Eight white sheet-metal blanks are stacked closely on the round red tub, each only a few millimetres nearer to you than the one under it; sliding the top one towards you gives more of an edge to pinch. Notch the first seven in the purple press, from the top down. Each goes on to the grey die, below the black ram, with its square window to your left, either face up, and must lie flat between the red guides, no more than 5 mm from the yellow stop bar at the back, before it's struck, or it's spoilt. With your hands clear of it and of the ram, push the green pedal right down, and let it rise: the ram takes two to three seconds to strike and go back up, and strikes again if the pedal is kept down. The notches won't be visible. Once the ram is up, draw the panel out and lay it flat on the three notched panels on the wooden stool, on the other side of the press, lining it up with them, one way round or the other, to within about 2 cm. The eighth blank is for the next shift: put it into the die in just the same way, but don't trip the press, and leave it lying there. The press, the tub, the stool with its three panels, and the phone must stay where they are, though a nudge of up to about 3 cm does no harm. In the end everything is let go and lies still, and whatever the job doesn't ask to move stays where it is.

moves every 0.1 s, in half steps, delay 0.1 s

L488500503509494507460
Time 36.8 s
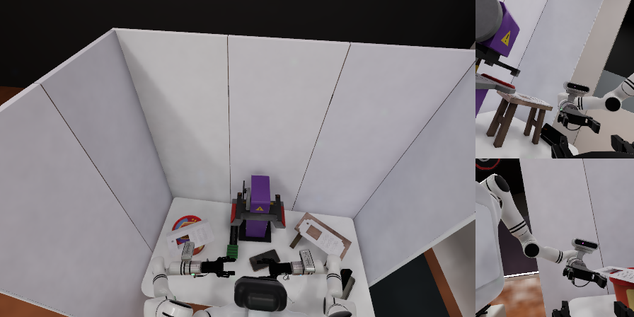C547 R526770334400501495495517598065e594748294 L501769338600498502501460408064e436747294

L478502504518490517460
L461504508529480528466
L449504511539474537484
L439506511544470542494e487500395
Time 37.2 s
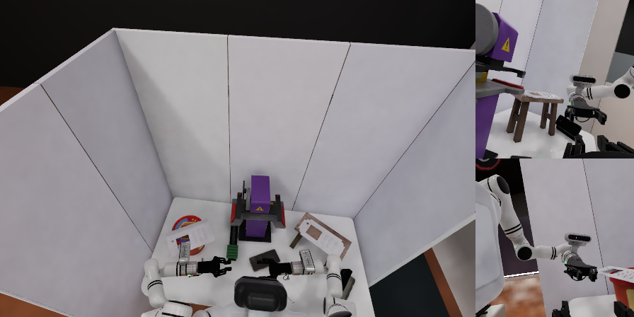C547 R526770334400501495495517598065e594748294 L495769339599512512514477404023e436749284

L435506512546468544500e495496396
L432504508546470544500
L433504510544468544500
L435504512546468544500
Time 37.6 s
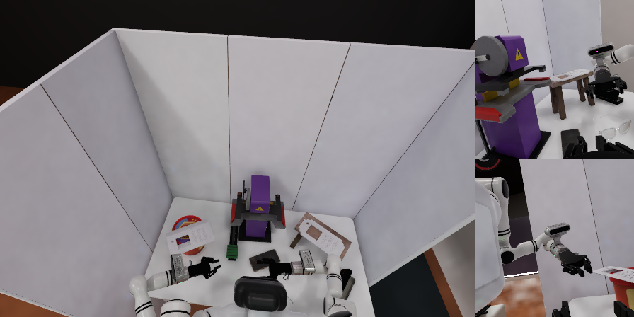C547 R526770334400501495495517598065e594748294 L483770342586532540535519408020e437748264

L435504512546468544500
L433506510544466544500e570480411
L432508506544466544500e581474416
L432510498544468542500
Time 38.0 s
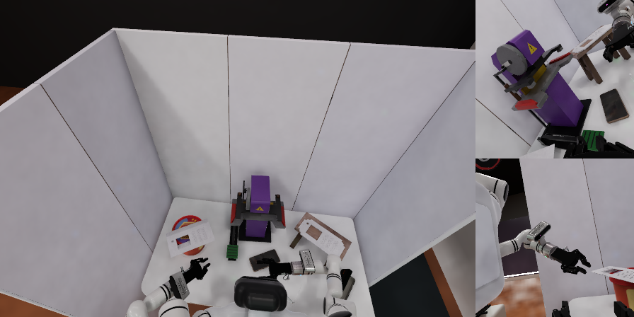C547 R526770334400501495495517598065e594748294 L469770344562538569539561431020e450746248

L432510498546468540500
L431512494546466538500
L429516488544466538500e539452444
L431516488541466536500
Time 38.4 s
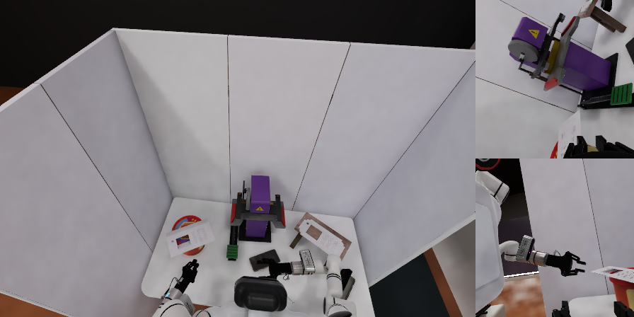C547 R526770334400501495495517598065e594748294 L456772344534524591524591467020e465740236

L435516488541468534500
L450514502534476525500
L465512517526484518500
L487508535517492511500
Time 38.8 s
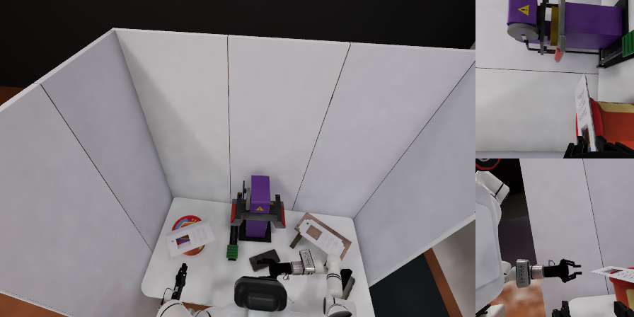C547 R526770334400501495495517598065e594748294 L444776342512505599503600495020e466738234

L500512542508496501500
L502506528
L501502510
hold
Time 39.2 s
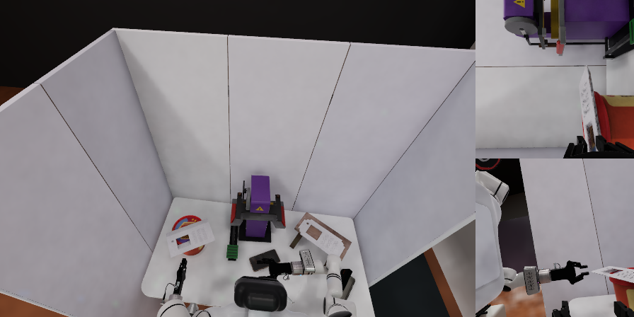C547 R526770334400501495495517598065e594748294 L443777348509499600500600501020e463742239

hold
L505512516
L513524529
L520532540
L518536547500498500500
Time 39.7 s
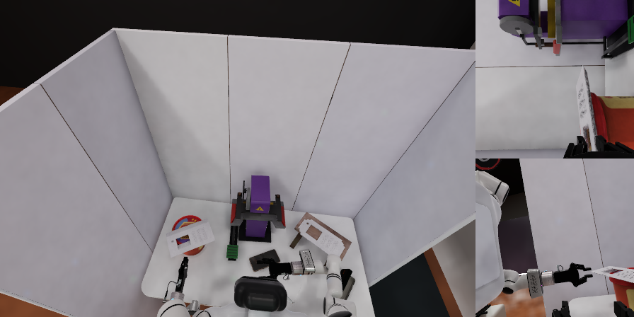C547 R526770334400501495495517598065e594748294 L444781352508499600500600501020e462743241

L508524547
L496510545
L487502537e463508517
L487506529e459504514
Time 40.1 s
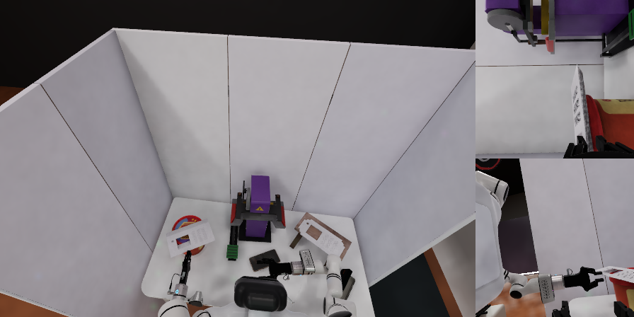C547 R526770334400501495495517598065e594748294 L445785361507499600499600501020e458747246

L493512515
L499516506
L503508494
L507508483e489492487
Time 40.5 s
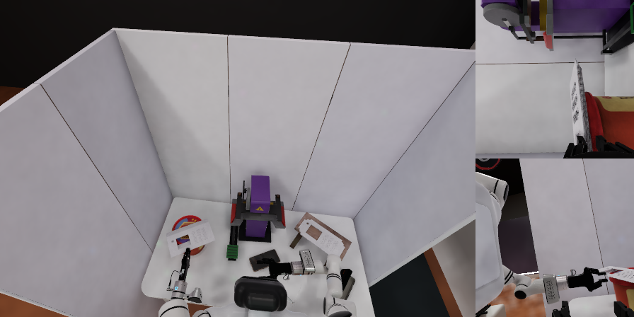C547 R526770334400501495495517598065e594748294 L444786364508498600500600502020e453748249

L510508477e486488481
L508508475
L503500484498500500480
L499492494498500500480
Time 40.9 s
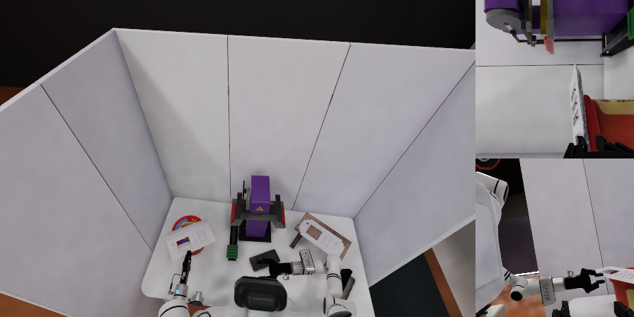C547 R526770334400501495495517598065e594748294 L446786360508498600500600502015e452746246

L498496496496500500489
L498502496e481488486
L498498496e477490490
L498496496
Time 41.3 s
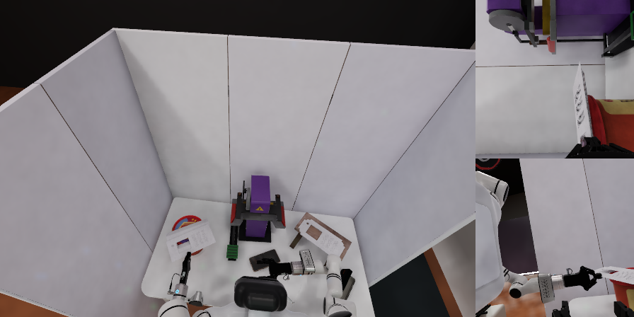C547 R526770334400501495495517598065e594748294 L446784360508499600500600501002e450745244

L498498498
hold
hold
hold
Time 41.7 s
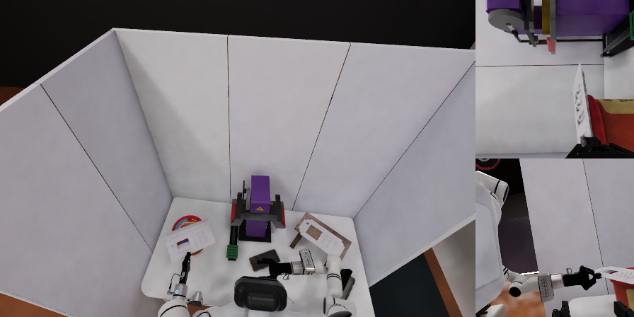C547 R526770334400501495495517598065e595747294 L446784360508500600500600500002e449743242

R524498498494506505460 L502476500
R548496494487510507460 L506456499
R580494497471522517461 L532432503500506500499
R597490501460532524481 L557424505500512500499
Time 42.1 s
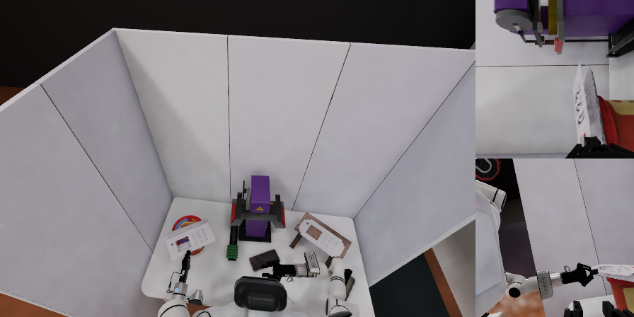C547 R535769334400494503501528596022e597748291 L448776360509500600500600500002e449741239

R583494511452538528492 L589428510502518500499
R562494521451540531500 L610446512498520500499
R550496524451542531500 L626470515498522500499
R548498524451542531500 L630488515500524500499
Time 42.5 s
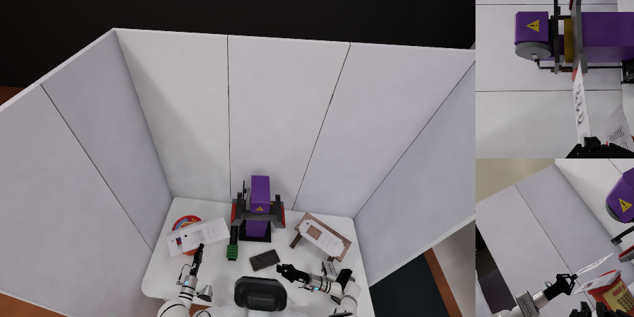C547 R549767338408481535516562577015e598750279 L470764363523499597500600500002e449739236

R546500524451542533500e452522392 L632500518500524500499
R546498524451544533500e442512391 L636492520504524500499
R550498524451544531500 L636494520502524500499
R550500524451544531500 L636496518502526500499
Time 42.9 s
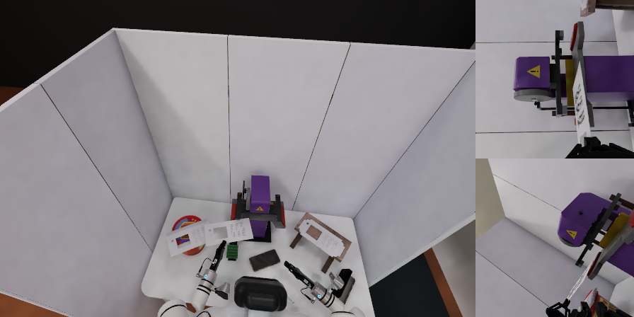C547 R559767343428481567517589543015e587752258 L497765366539500592500600500002e450744243

R548502524451542531500 L626494517502524500499
R548504522452542528500e447466400 L618496516502522500499
R539506527462534521500 L589494512502516500499
R529512530469526517500 L563492508502510500499
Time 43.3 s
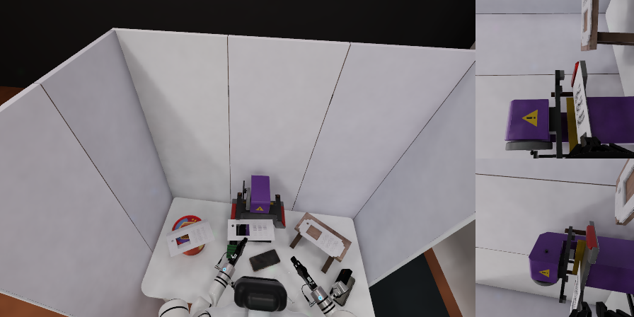C547 R567766348449493586506599512015e575750244 L517765369551500586500600500002e452749251

R505514538483514510500 L529494505
R492518541492508503500 L512496503
R490510527 L502498502
R497500508 L500496500e492500505
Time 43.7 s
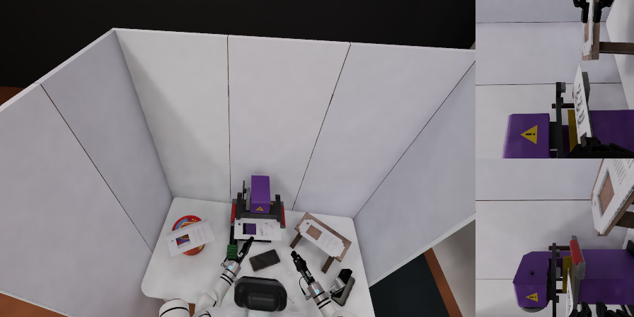C547 R568769355458500591500600500015e573748240 L523765370554500584500600500002e453750254

L500494500
L502496500
hold
hold
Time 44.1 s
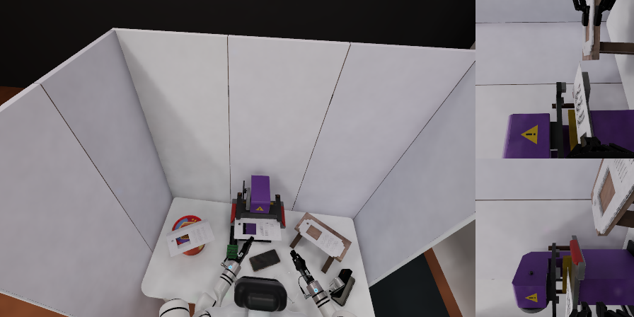C547 R567769356458500591500600500015e573748240 L523765370554500584500600500002e453750255

hold
hold
hold
hold
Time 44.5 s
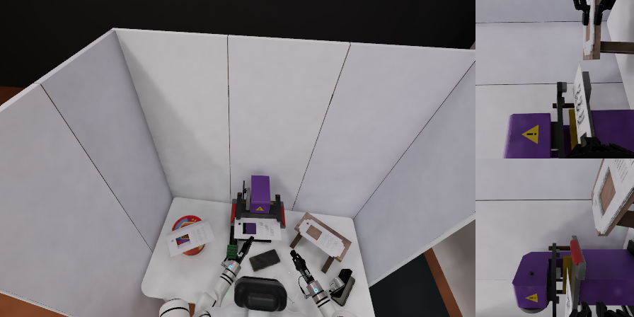C547 R567769356458500591500600500015e573748240 L523764370554499584500600501002e453750255

hold
R483500512 L503514514500502500499
R466500525 L507526530500504500499
R436500544 L506526548
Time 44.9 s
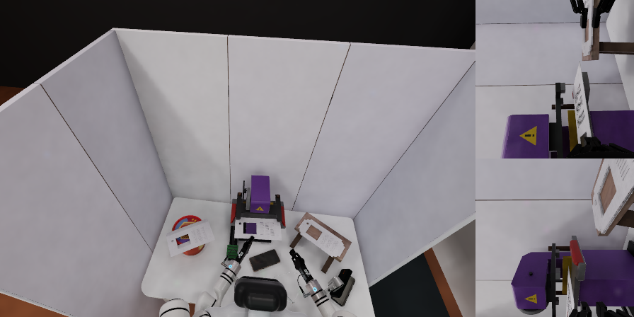C547 R564769358458500591500600500015e574748241 L523768373555500584499600500002e452751259

R419500561 L509514557500502498499
R409498564 L507506562
R417498562 L505500562
R438500548 L504498546
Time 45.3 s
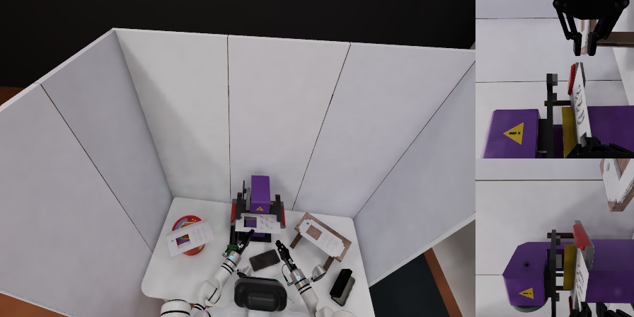C547 R547769370458500591501600500015e575750244 L525770385556500583500600500002e453754270

R457500532 L503498532
R479502516 L502502526
R490500505 L502502524
Re524500504 L501500516
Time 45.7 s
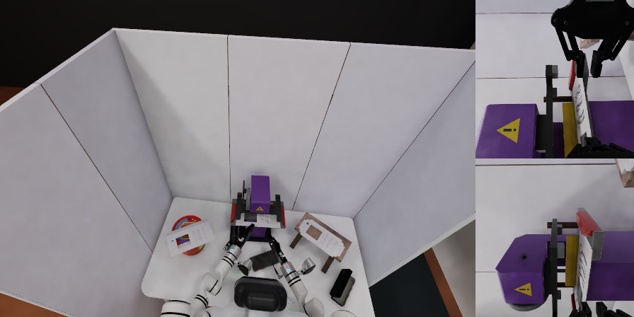C547 R542769375458500591500600500015e577751248 L525770390556500583500600500002e453754276

Re528500503 L499500508
R498504498 L498502502500500500518
R498504498 L498502500500500500518
R498502498 L498504500500500500514
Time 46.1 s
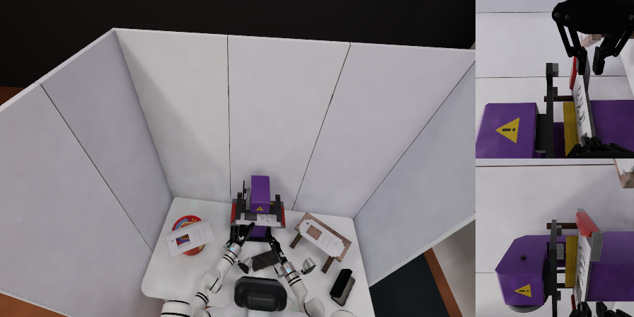C547 R542769375458500591500600500015e581751248 L526770391556499583500600501015e453754278

Re524500504 L498506502
Re526498504 L487504485
L475502466e467494473
L462514451e460492459
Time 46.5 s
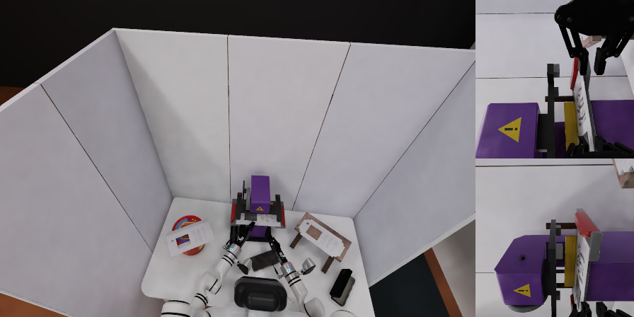C547 R542769374458500591500600500015e583751248 L524769389556499583500600502018e451754276

L457520446
L453546448493504507482
Re521500506 L450568452487510513482
Re521500506 L445584467476520524491
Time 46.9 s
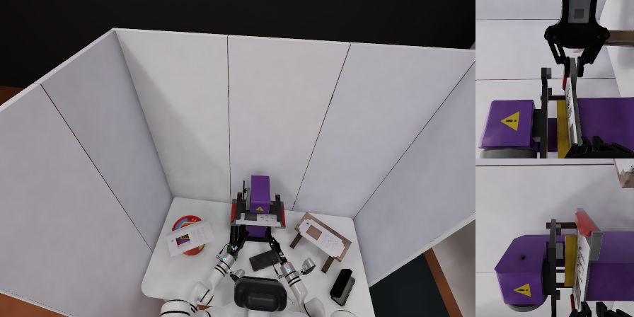C547 R542769374458500591500600500015e583751248 L515777378559505581496600497000e438749272

L448588479469526531500
L447586489469530537500
L449590488469532537500
L451584494473528535500
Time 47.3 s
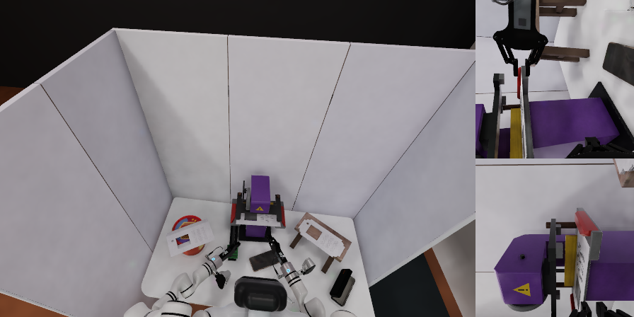C547 R542769374458500591500600500015e585751248 L507793373569532565476595478000e421739284

L453582496477524530500
Re517500507 L472564498487516517500
Re517498507 L486546503495508509500
L502524496
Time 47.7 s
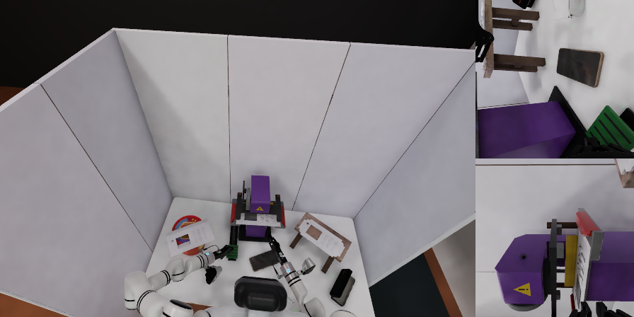C547 R542769374458500591500600500015e587751249 L499809373570552549457585470000e415728303

L504506498
hold
hold
hold
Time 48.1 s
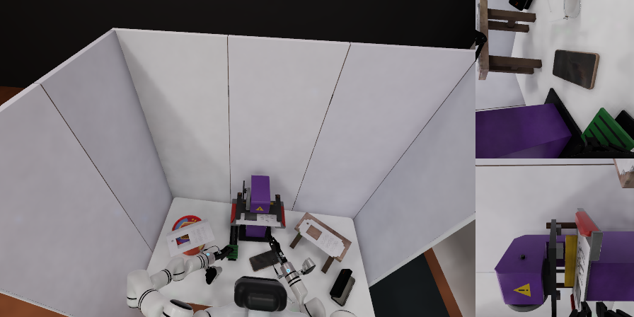C547 R542769374458500591500600500015e587751249 L499809373570552549457585470000e416728304

hold
hold
hold
L502518500
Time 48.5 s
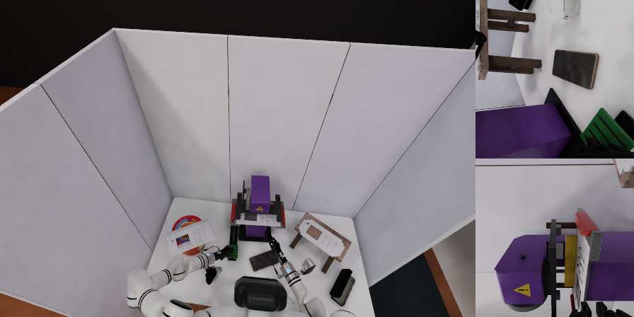C547 R542769374458500591500600500015e587751249 L499810373570552549457585470000e417729304

L502536500
L504542498
L506540497
L502536498
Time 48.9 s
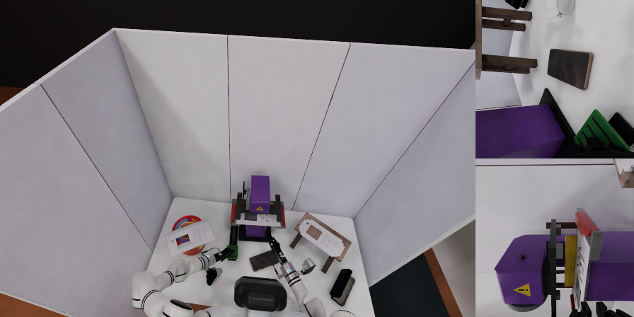C547 R542769374458500591500600500015e587751249 L500817373571552549458586470000e421733303

L500530498
L498518498
L498510498
L496492498
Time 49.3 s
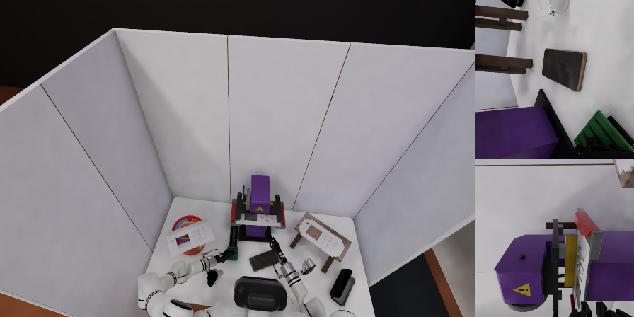C547 R542769374458500591500600500015e587751249 L500820373571552549458586470000e423735304

L496478498
L492462501
L488454501
L488462501
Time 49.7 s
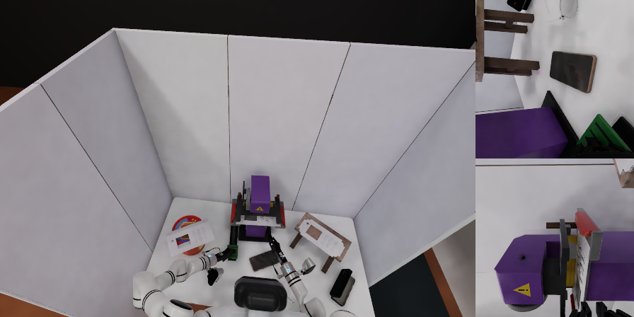C547 R542769374458500591500600500015e587751249 L501813372571551548458586470000e420731304

L490472501
L492486501
L494496501
L494502503
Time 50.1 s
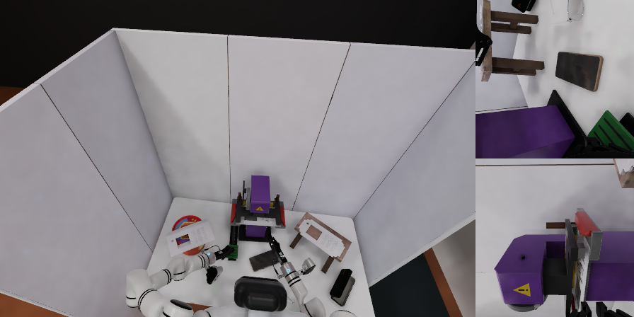C547 R542769374458500591500600500015e587751249 L500808372570552548457585470000e416727304

L496502500
hold
hold
hold
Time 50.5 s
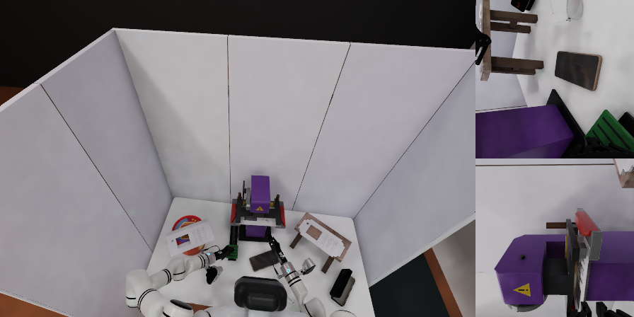C547 R542769374458500591500600500015e587751249 L500808372570552548457585470000e415728301

L485492487506490497519
L471484472512482495519
L447476446515468489515
L430464434523456486500
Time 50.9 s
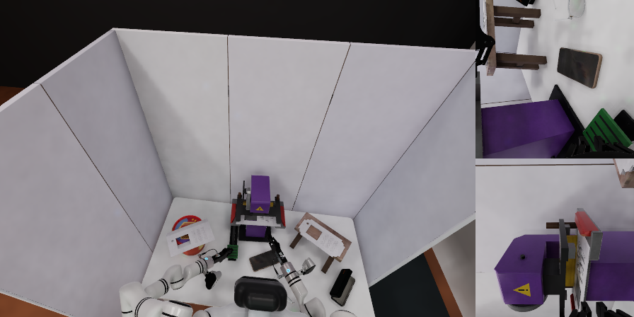C547 R542769374458500591500600500015e587751249 L496805369567547558462588473016e415731289

L405460430524450482500
L394452437524448480500
L381448446526448482500
L379446453526450482500e597496393
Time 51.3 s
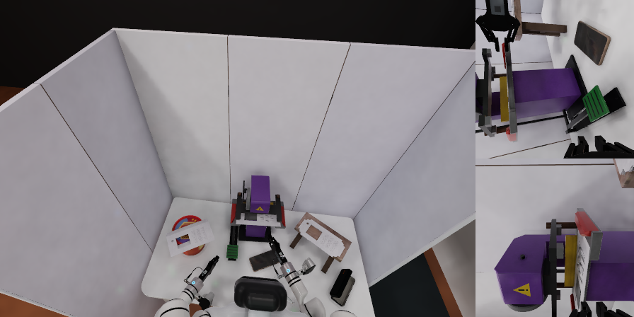C547 R542769374458500591500600500015e587751249 L474795354544524587483597482017e427736248

L378446457527452484500e590498428
L384446456527454486500
L402456479521462486500
L420464499517470488500
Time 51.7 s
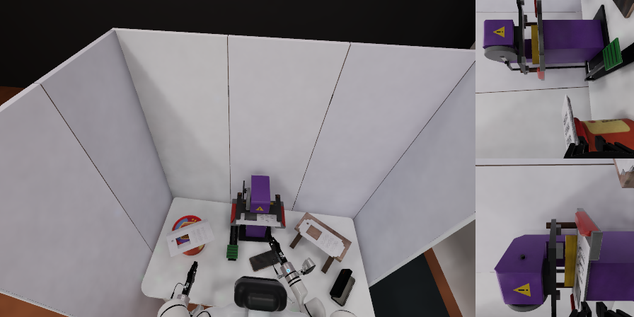C547 R542769374458500591500600500015e587751249 L453786347519507598495600494017e441736236

L452476522511484493500
L473490539506492497500
L493494529
L499498510
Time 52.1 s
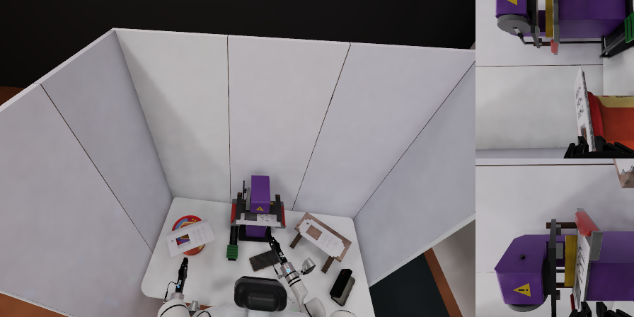C547 R542769374458500591500600500015e587751249 L443782351508499600500600501017e443738238

hold
hold
R492502519 L510510519
R485502537 L517522537
R479500554 L514518547
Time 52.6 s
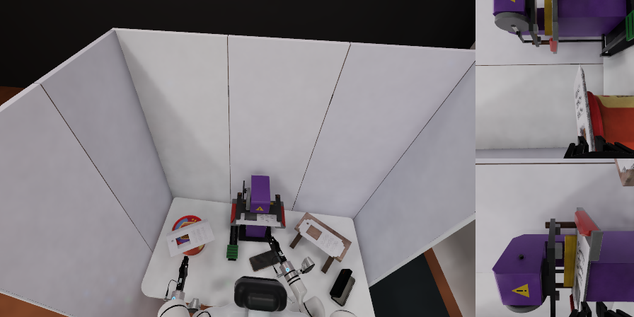C547 R541770378458501591500600500015e587752253 L445784355507499600500600501017e444741241

R473500561 L502512548
R476498550 L492506543
R481496538e500506542 L487504539
R487500529e505504536 L492508523
